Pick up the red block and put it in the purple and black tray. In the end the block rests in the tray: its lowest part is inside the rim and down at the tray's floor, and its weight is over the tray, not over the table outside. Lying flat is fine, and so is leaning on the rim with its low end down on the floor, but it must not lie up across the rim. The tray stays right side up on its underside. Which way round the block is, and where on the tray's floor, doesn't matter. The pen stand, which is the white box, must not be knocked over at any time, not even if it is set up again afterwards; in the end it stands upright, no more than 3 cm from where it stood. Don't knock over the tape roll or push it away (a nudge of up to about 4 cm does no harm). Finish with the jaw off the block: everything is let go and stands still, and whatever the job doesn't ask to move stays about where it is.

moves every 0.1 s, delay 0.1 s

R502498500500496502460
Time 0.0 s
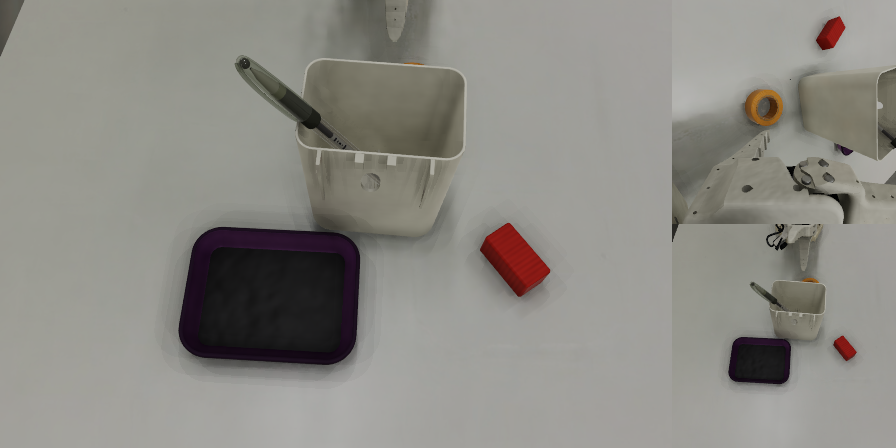C564 R509584326501580440525558577115

R505494500499491504460
R508491499498487506460
R509489498499484507460
R510489498499482508464
R510489497498481509477
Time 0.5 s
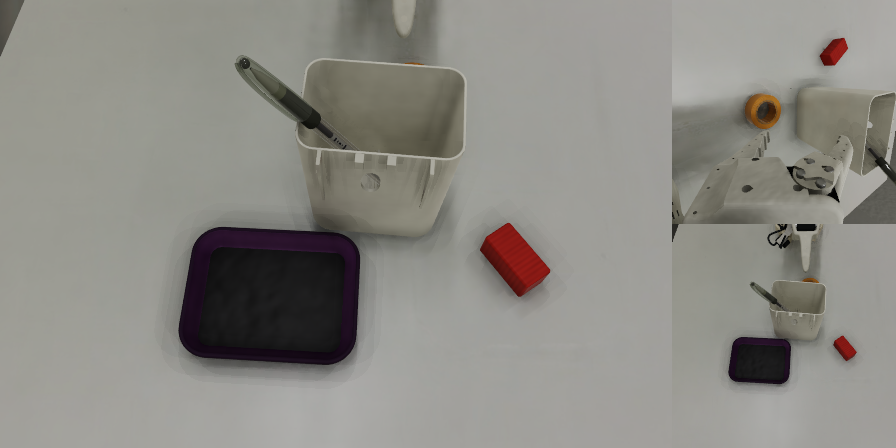C564 R512581326506580440503560580046

R511489495498481509492
R511489494499482508500
R511490493499482509500
R511491493498482509500
R512492492499481509500
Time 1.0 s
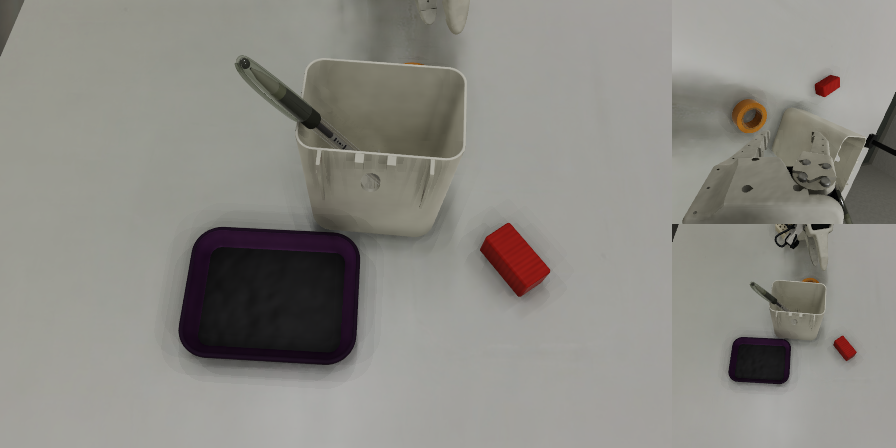C564 R517577323512581442469558575038

R512492491499481509500
R512493490499482509500
R513493489499482509500
R514494489499481509500
R514495488499481509500
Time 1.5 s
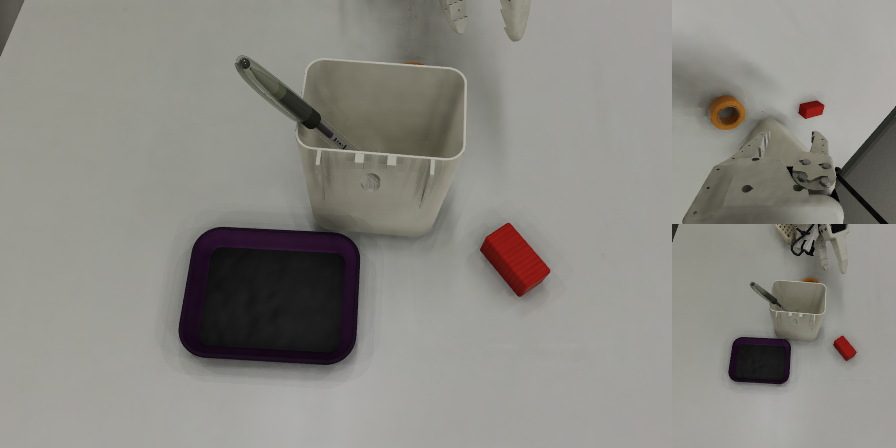C564 R523574318516583447439550561038

R513496488499482509500
R514497487499482509500
R514497486499482509500
R514498486499482509500
R513499486499482509500
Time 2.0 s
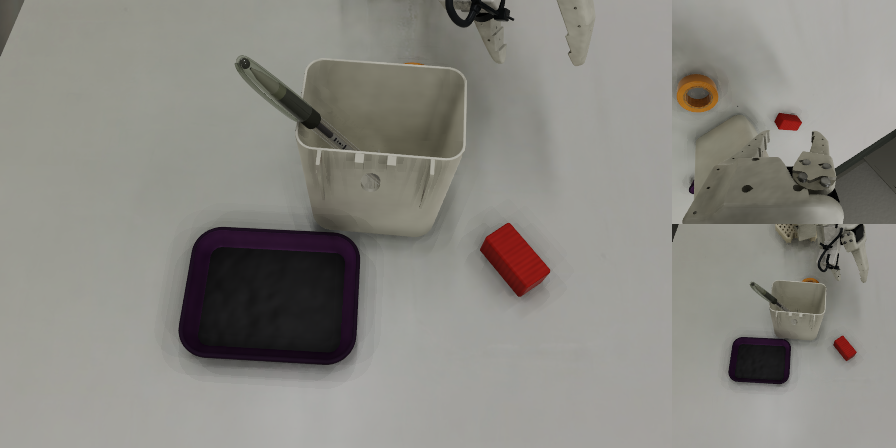C564 R529574312518587453416538538038

R513499485499482509500
R513500484499482509500
R513502484500482509500
R512503484500482509500
R511503485501482509500
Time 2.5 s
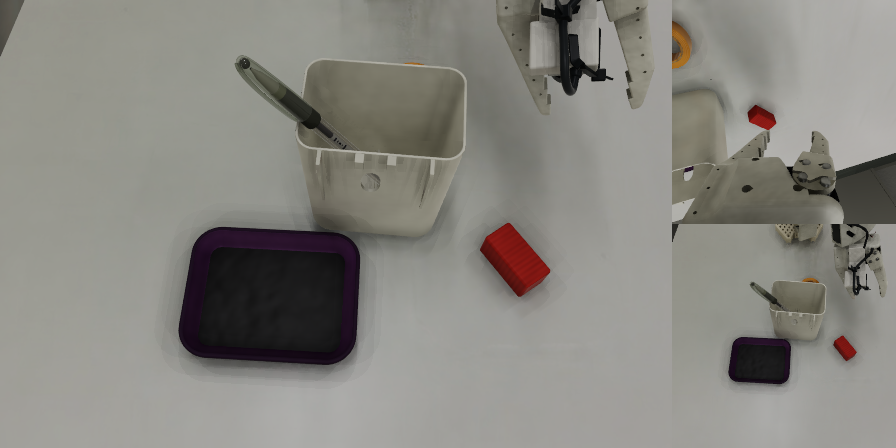C564 R535575303518589458403524510038

R509504484501482509500
R508506484501482509500
R504507483501483509500
R499508482501484509500
R495510483502484509500
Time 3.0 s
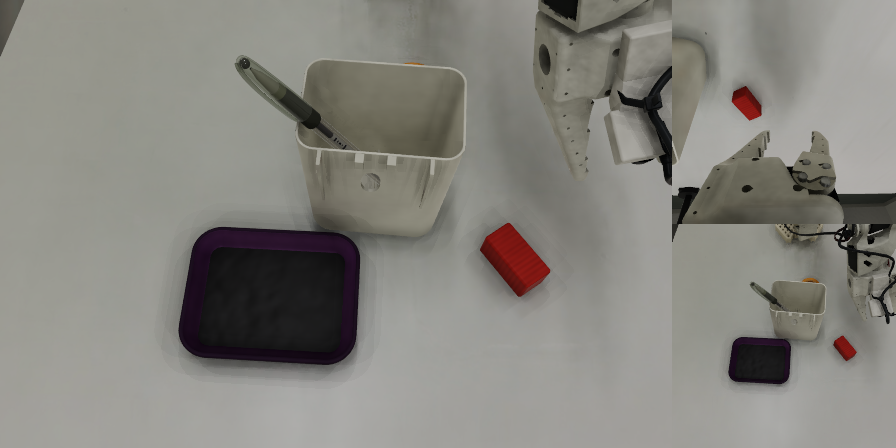C564 R538578295514593465403507479038

R493511483502484509500
R491511485501485508500
R489510489501488506500
R490508492501490505500
R493504494500494503500
